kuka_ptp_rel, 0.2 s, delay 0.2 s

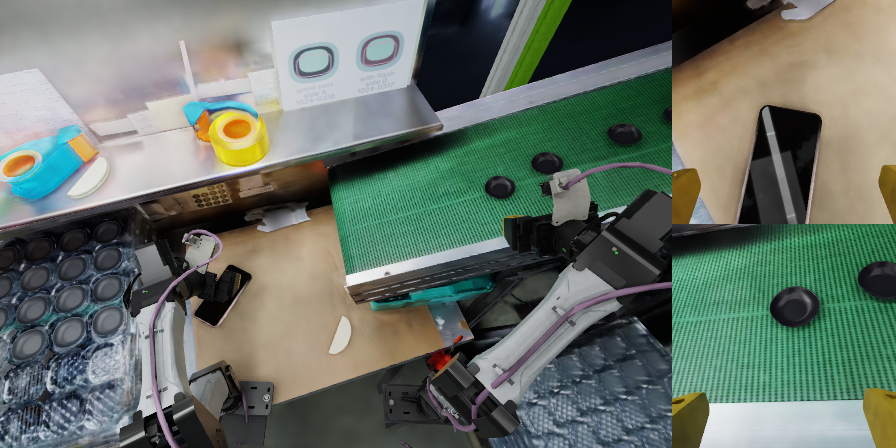R joints -48 79 106 -78 -41 -48, 271 -370 380, 80 9 -59, 20 -97 12, 81. L joints 26 58 42 -42 24 33, 253 280 141, 61 -15 -78, -24 -97 0, 94. Camera -90 -33 927, 52 3 -85, 3 -100 -2

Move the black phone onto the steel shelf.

R: PTP_REL {A1 3.00, A2 2.46, A3 -0.05, A4 2.71, A5 1.99, A6 -0.04}
R: GRIP(80.2)
L: PTP_REL {A1 0.94, A2 2.33, A3 -2.16, A4 1.65, A5 0.10, A6 3.65}
